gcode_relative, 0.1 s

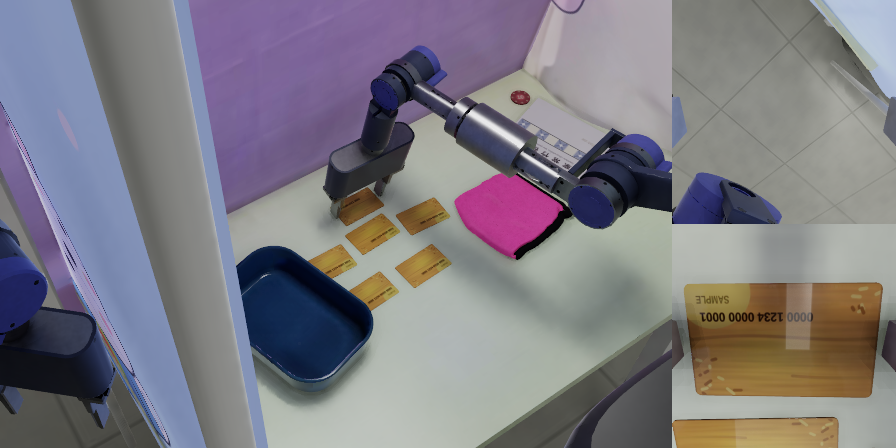R 705 -161 17, 17 4 -98, 1 -100 -4, 90. L 406 443 378, -1 0 -100, -69 -73 0, 90. Camera -84 414 1199, 51 -34 -79, -56 -83 0

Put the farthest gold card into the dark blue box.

T1 G91 G1 X0.4 Y0.8 Z-0.8 A-0.1 B0.0 C-0.1 S89.6
T2 G91 G1 X0.0 Y0.0 Z0.0 A0.0 B0.0 C0.0 S89.6
